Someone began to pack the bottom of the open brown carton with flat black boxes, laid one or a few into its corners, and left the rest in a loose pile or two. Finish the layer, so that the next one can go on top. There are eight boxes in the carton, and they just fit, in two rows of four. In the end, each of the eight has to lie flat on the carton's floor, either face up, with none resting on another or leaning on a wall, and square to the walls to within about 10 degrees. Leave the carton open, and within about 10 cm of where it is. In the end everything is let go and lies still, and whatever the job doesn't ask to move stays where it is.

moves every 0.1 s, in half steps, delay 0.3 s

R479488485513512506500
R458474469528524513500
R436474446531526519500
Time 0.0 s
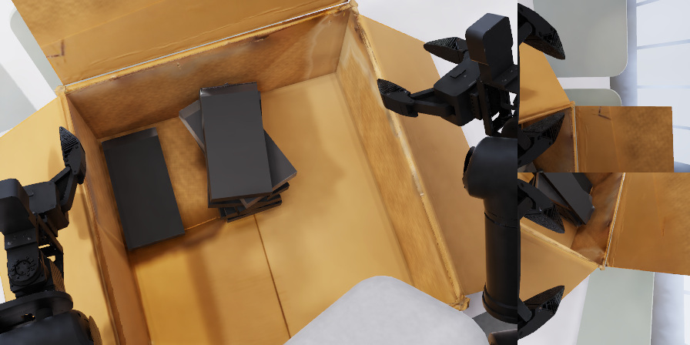C573 R549723367448559562577502563092e584715254 L412720338475527593597501526093e459715200

R433472437535526514500e573476349
R424490432520502498500e590478422
R419508431504480483500e597482501
R440516459492464472500
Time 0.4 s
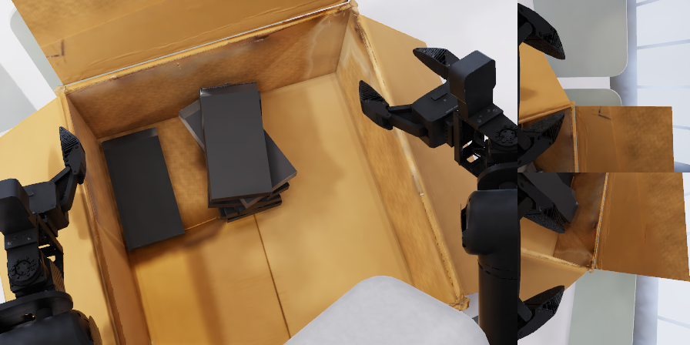C573 R541717363455542578586497551092e583715240 L412720338475527593597501526093e459715200

R463514484488462471500
R474506496489464472500
R478512495488466471500
R483516496488466471500
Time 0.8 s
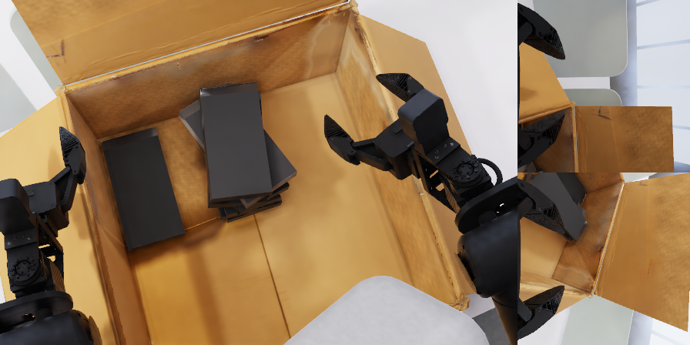C573 R528720352449548571576487564092e599711241 L412720338475527593597501526093e459715200

R483516496488466471500
R488524492486466470500
R488524492486466470500
R494528492486466467500
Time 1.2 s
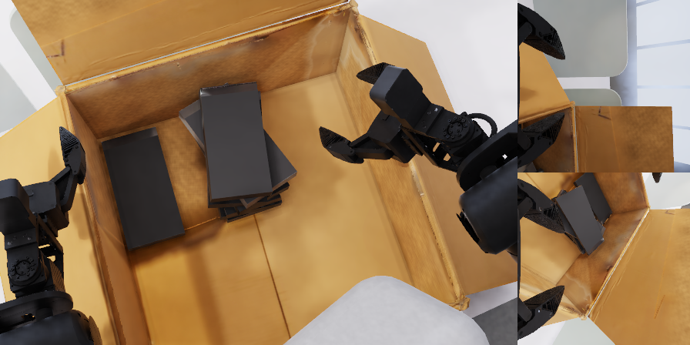C573 R524724350445566551554481582092e609704265 L412720338475527593597501526093e459715200

R495528493486466467500
R499528492486468467500
R499530492486468467500
R499530492485466469500
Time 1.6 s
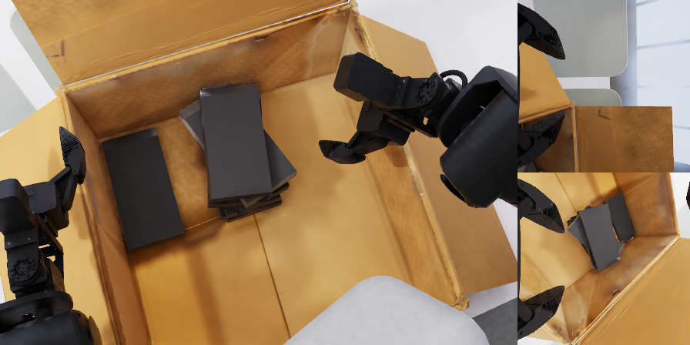C573 R522730347451582529527483595092e613691287 L412720338475527593597501526093e459715200

R502532491486468467500
R504532495489468467500
R499532492488466468500
R501518498493482481500
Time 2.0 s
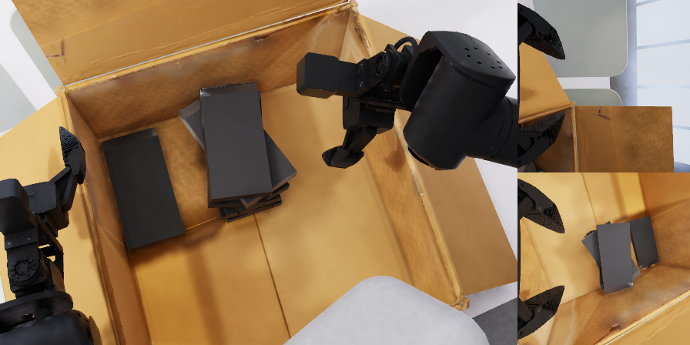C573 R521737343467594508500492600092e609676302 L412720338475527593597501526093e459715200

R503504505500496494500
R503498503
hold
hold
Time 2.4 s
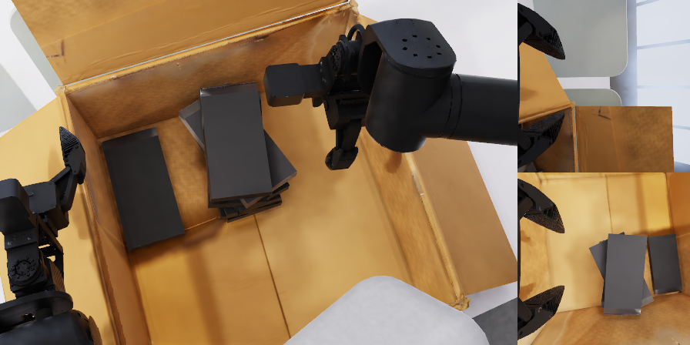C573 R521742342482598497482500598092e601668310 L412720338475527593597501526093e459715200

hold
R490528518501496496500
R477558536501490493500
R467586545501486490500 Le471494488
R465600554503486487500 Le463492484
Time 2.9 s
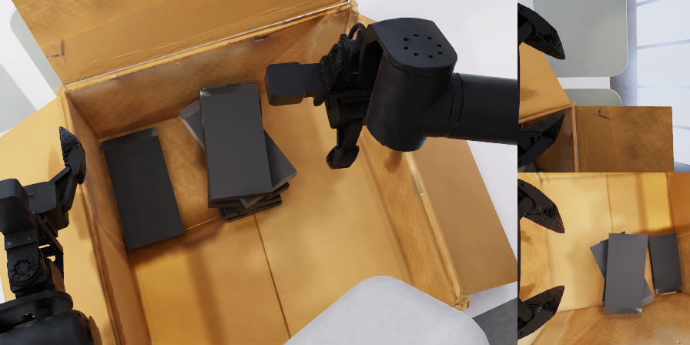C573 R521743343483598497481500598092e599668311 L412720338475527593597501526093e458715200

R475604536502492488500
R486602520501496493500
R493600505
R497598497 Le462490486
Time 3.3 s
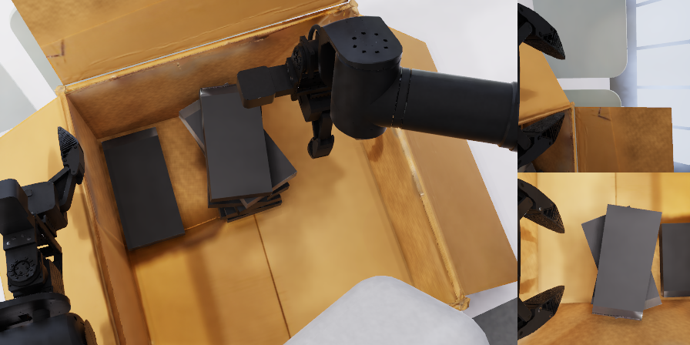C573 R514760352489599498472499596092e587672312 L412719337474527593597501526093e455715198

R487580491 Le458488485
R479564487
R466534484 L524496502484512497500
R463512484 L546494502469524497500
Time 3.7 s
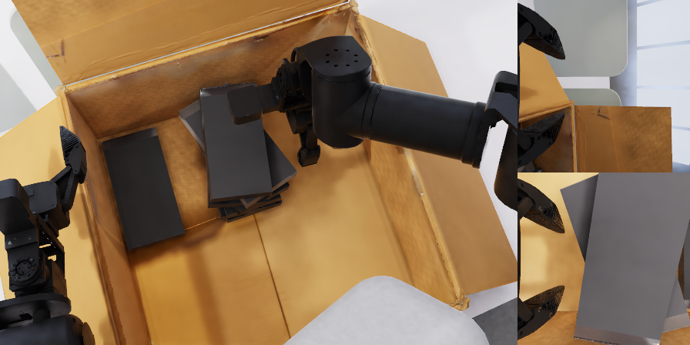C573 R512779354491600498470499596092e577680309 L412720338475527593597501526093e452714198

R459502489 L547476506469530505500
R458500491 L544482506470530511500
R454498487 L544492504469532518500
R447496482 L543492505472532524500
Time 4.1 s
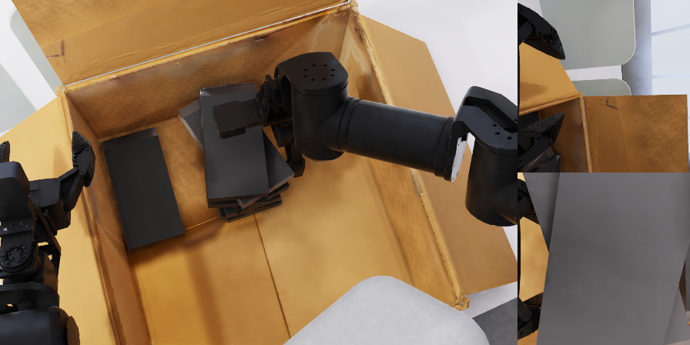C573 R505785351492600497470500596092e569683306 L418721337486542590599502515093e444711202

R444498479 L537500503474532525500
R443498478 L537508500474532528500e421426543
R446498477 L531512498474532530500e426420544
R446498477 L527514496476532532500
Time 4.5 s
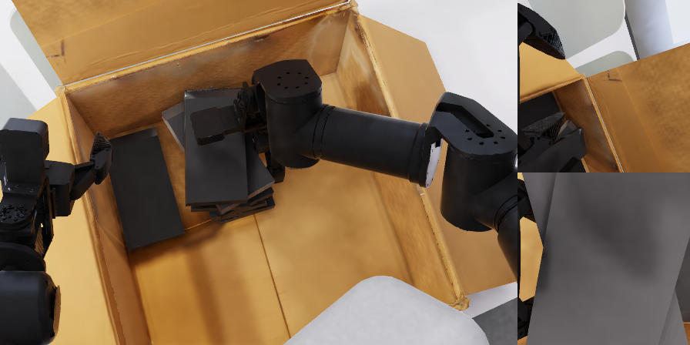C573 R497785348492600497471500596092e561684305 L428720338499559580599514490093e430702214

R493488496 L524520494476532532500
R539478512 L522526493474532530500
R583458529 L518530489473532529500
R593440529 L516534487472530526500
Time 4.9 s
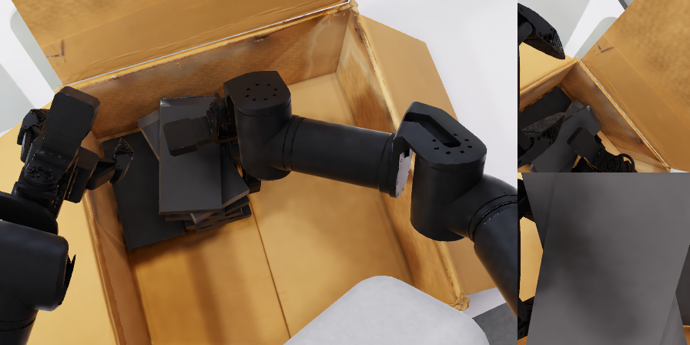C573 R487785343492600497470500595092e555683303 L437721339505573569589528464093e418687224

R593420529 L512544486471530522500
R592410531 L511552483469532521500e491414548
R589410531501500498500 L505564478466532516500e499424544
R586414529 L499572473464530511500
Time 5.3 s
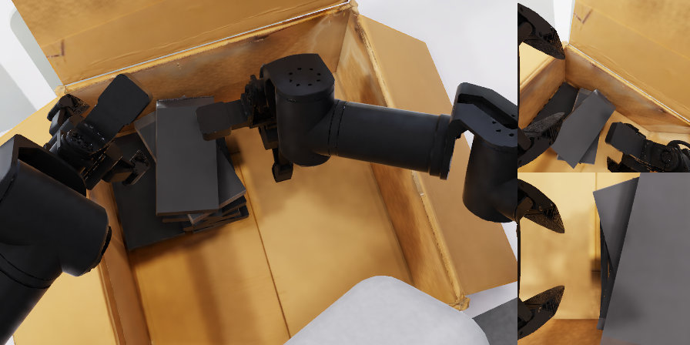C573 R504776348492600497471501596092e571681308 L445725339506585553571533438093e413672236

R570430523 L494582474464526509500
R557444520 L496584473462526504500
R526470509 L494580474465524504500
R506488505 L493574478471520504500
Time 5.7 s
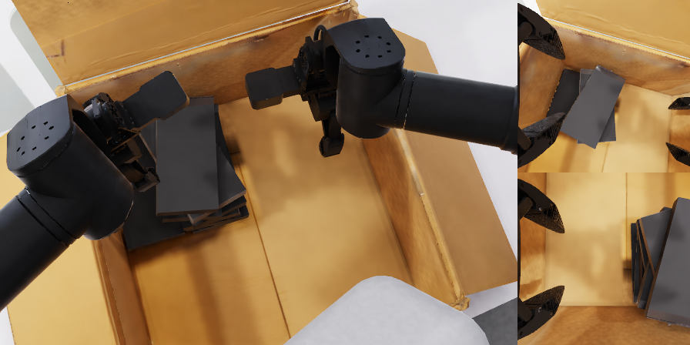C573 R522759353493600497471501596092e590672311 L451737336509595529549521416093e416660246

L489546485483508501500
L482520493
L481508494
L484508494
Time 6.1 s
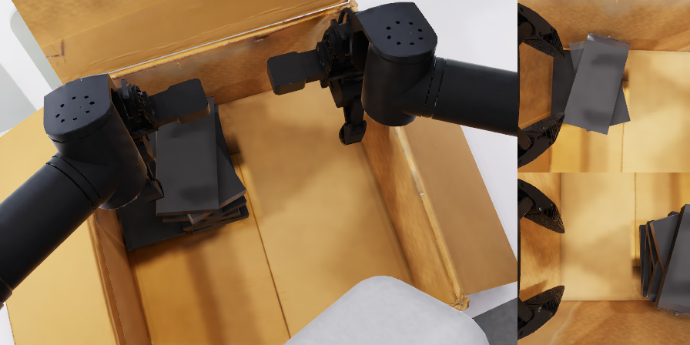C573 R528753356493600498471500596092e596669311 L455750332510599505531501405093e424657255

L484508494
L487506497
L491504498
L497502497
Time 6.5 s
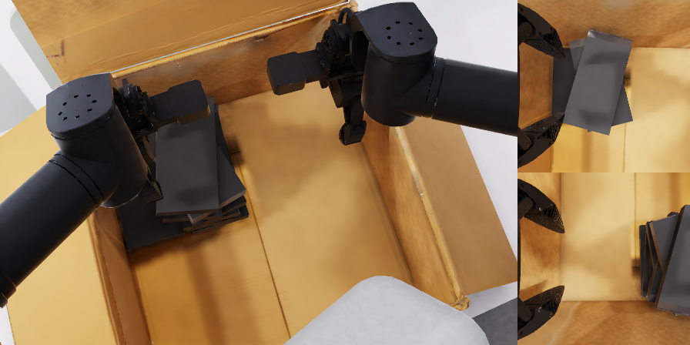C573 R528753356493600498471500596092e596669312 L454751331510599504532500405093e424658255

hold
hold
hold
hold
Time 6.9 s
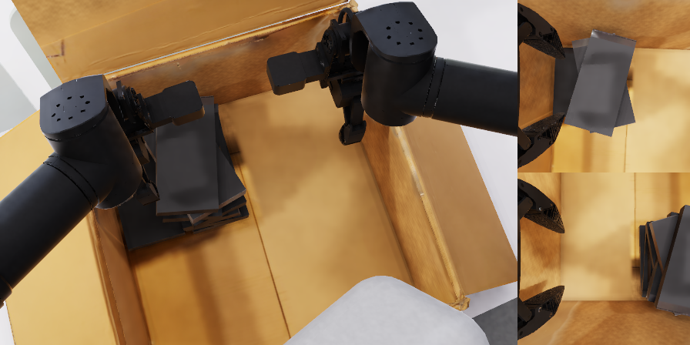C573 R528753356493600498471500596092e596669312 L452752331510599504533500406093e424658255

L480530502499504504500
L463562503498508506500
L471590497496504505500
L488600495
L501602496
L502602494500500497500
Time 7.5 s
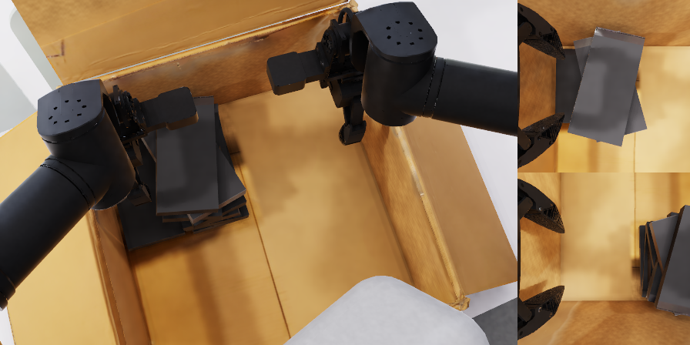C573 R528753356493600498471500596092e596669312 L448759332508600504530501405093e426661255

L523572501501500493500
L540540505502500488500
L552512516505500485500
L551504514503500487500
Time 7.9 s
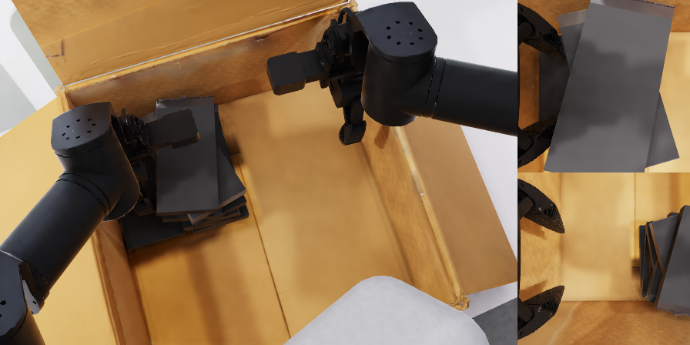C573 R528753356493600498471500596092e596669312 L447778332509600503529501404093e433670257

L558500515503500487500
L567500517505500488500
L569500517505500488500
L572500517505500488500
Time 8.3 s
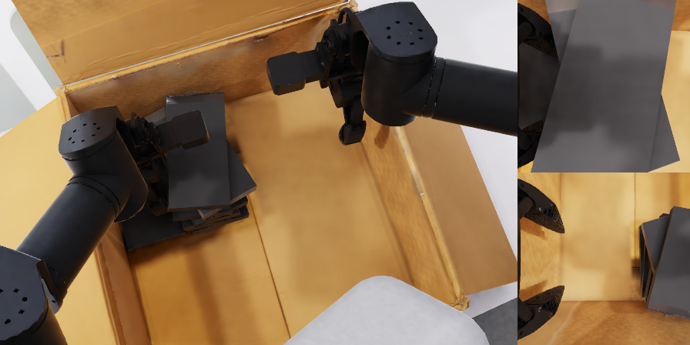C573 R528753356493600498471500596092e596669312 L456781335517598506529501404093e437674257

L572498517505500488500e527520502
L572498517505502488500e530520502
L574500515505500485500
L571500516505500488500
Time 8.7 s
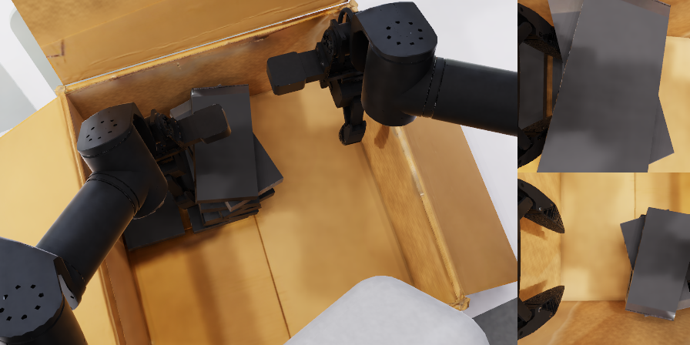C573 R528753356493600498471500596092e596669312 L468781339524597510530502405093e442676259

L569500514505500488500
L566498515505502488500
L524486502498500496485
L484474491495500503485
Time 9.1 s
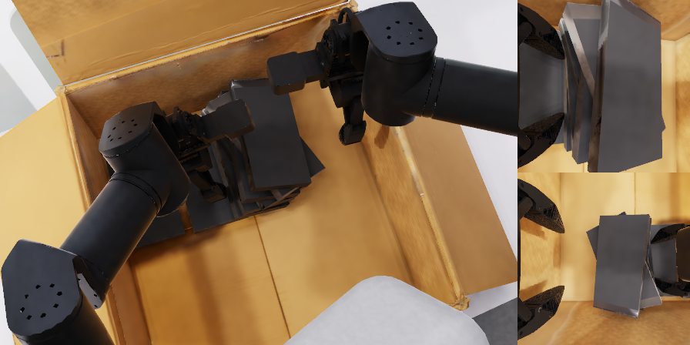C573 R528753356493600498471500596092e596669312 L481781342531594513530504405093e447679259

L452474488495500509477
L436486485494500513484
L439496485493500515484
L447498489494500513490
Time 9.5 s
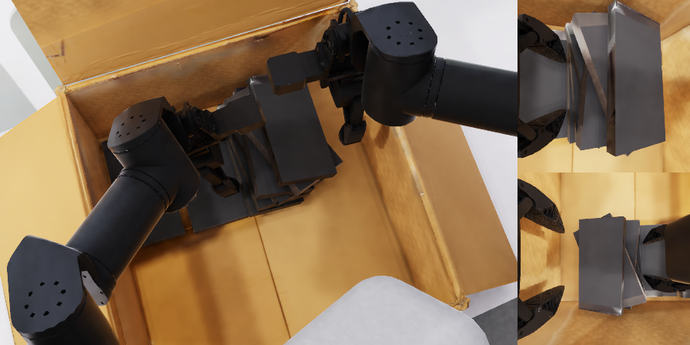C573 R528753356493600498471500596092e596669312 L484778342532594512529502404079e447678260

L471498494496500507494
L488500498
hold
hold
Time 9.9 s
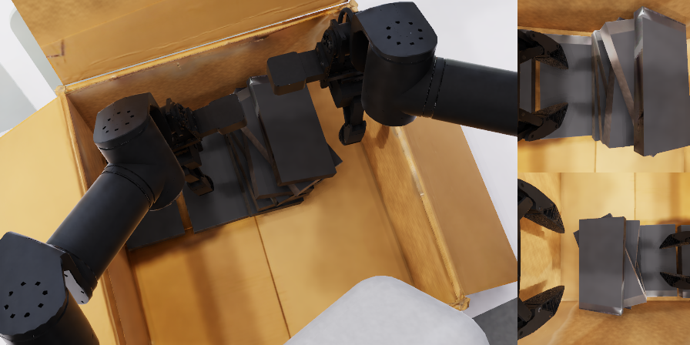C573 R528753356493600498471500596092e596669312 L473776340524597508530500404061e443675260

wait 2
L525504505502500494500
L548506512506500487500
L559508514507500485500
L555508513507500485500
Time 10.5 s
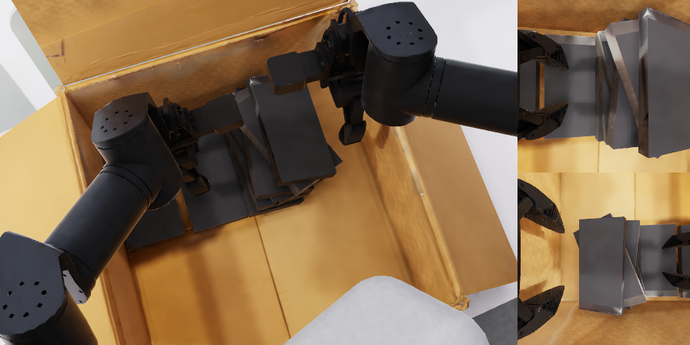C573 R528753356493600498471500596092e596669312 L472777340524597508530501405060e443675260

L548504509505500488500
L536504504503500490500
L535500506505500491500
L530502505504498493500
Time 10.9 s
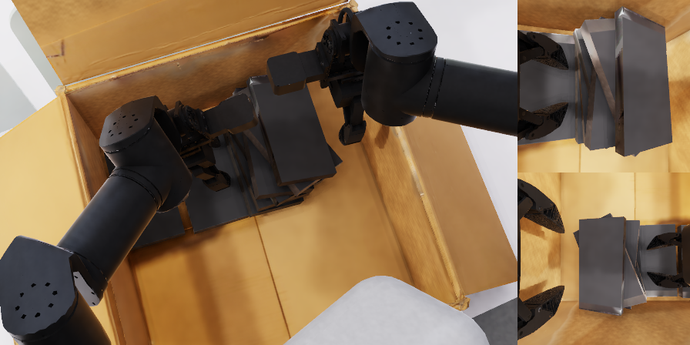C573 R528753356493600498471500596092e596669312 L483778343532594512529503404060e446678260

L505494497500500497500
L479488490495500503500
L448490487492498512500
L435494487493500518500
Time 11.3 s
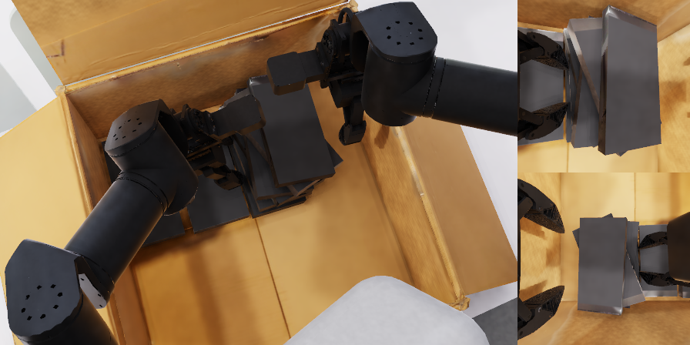C573 R528753356493600498471500596092e596669312 L488778343537592515529504404060e447679259

L438500487493500518500
L441504489491500516500
L464502493495500509500
L487500500
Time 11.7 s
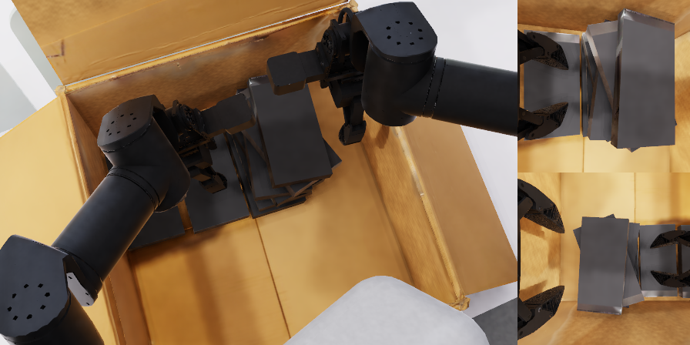C573 R528753355493600498471500596092e596669312 L479776341529595510529501404060e444676259

hold
hold
hold
L500508500
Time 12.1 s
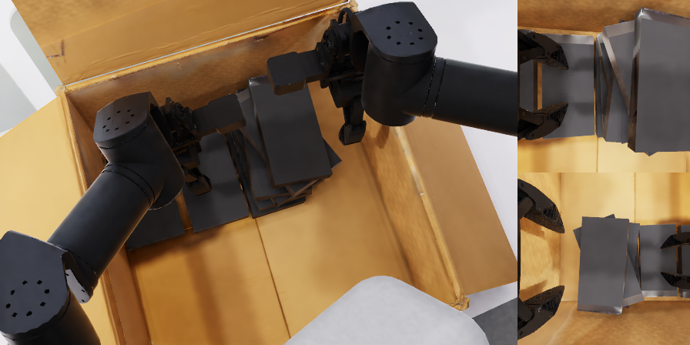C573 R528753355493600498471500596092e596669312 L473777339524597507529500404060e444675260

L500520500
L501524498
L501522496
L501516498
L501514498
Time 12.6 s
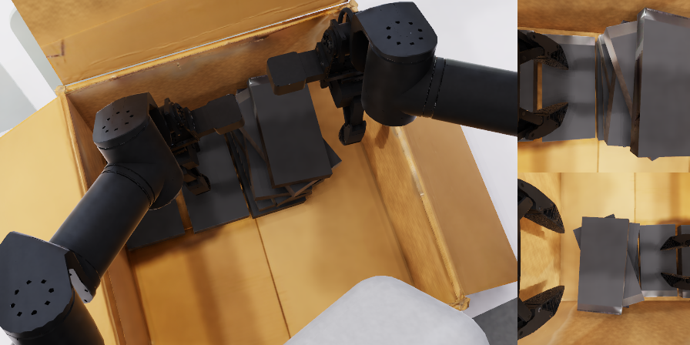C573 R528753355493600498471500596092e596669312 L472778340523597508530500404060e445676260

L507510467496500499500
L512506437493500499500
L513506445493502496500
L518506442494502498500
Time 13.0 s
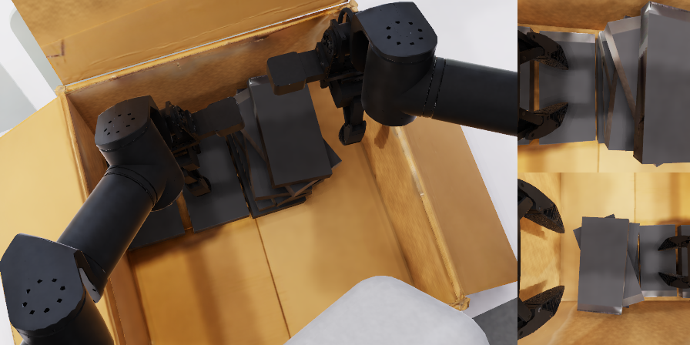C573 R528753355493600498471500596092e596669312 L472781340523597508530500404060e446677260

L521506429493500499500
L523506433494502498500
L523508433494502498500
L522508424493500499500
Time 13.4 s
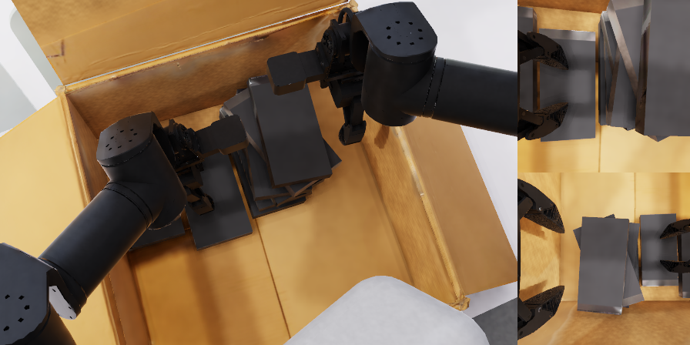C573 R528753355493600498471500596092e596669312 L475780330524597505530498405060e437677255

L521506432
L523506430494500498500e480520468
L525506424493500499500e480522465
L526506433494500498500
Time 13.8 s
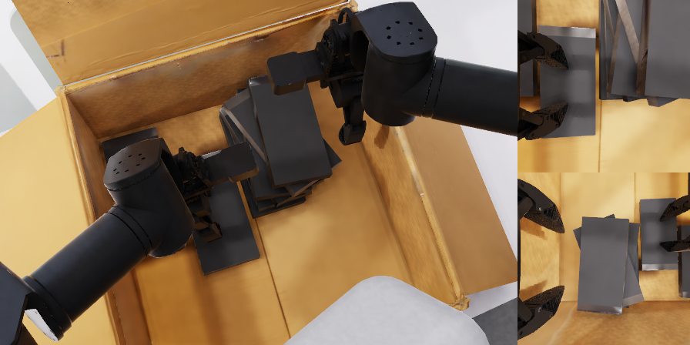C573 R528753355493600498471500596092e596669312 L478780318524597503529496405060e431679250

L524506431494502498500
L525504421493500499500
L523504430493500499500
L526506430493502496500
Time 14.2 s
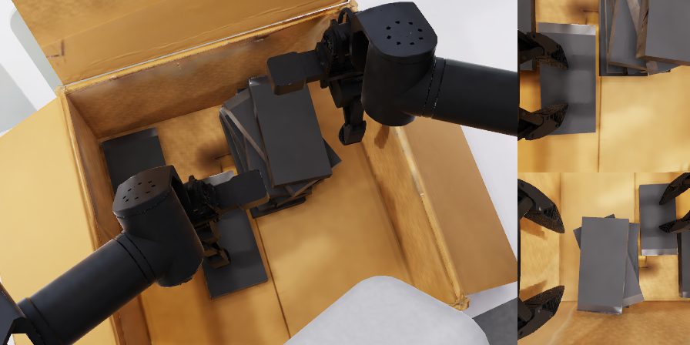C573 R528753355493600498471500596092e596669312 L482780306523597501529494405060e427681245

L524504423494500498500
L521504429493500499500
L524504429491500498500
L525504424491500498500
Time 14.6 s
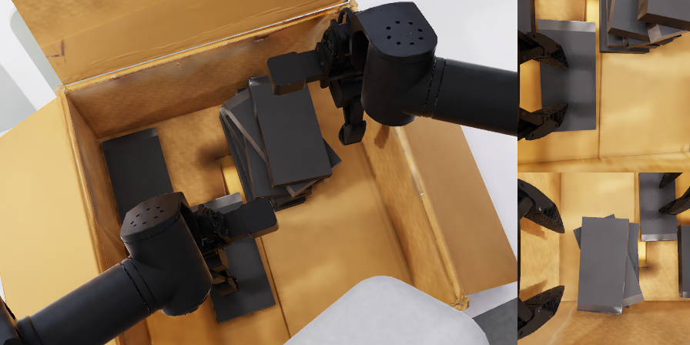C573 R528753355493600498471500596092e596669312 L485780294523597499529492405060e425683240

L519504437494502498500
L517504446494502498500
L515504445493500499500
L508486462497500500500
